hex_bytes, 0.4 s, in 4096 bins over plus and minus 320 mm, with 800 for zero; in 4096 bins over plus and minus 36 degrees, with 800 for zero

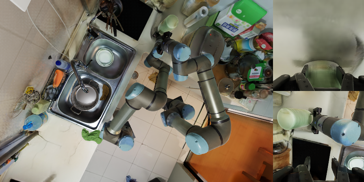R 343 1006 245, -6 92 39, -34 35 -87, 46. L 470 1331 379, 32 71 63, -89 0 46, 59. Camera 1555, 19 98 -7, 98 -19 0

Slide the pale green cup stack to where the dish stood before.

80080080080080080078379A80086680080080051D
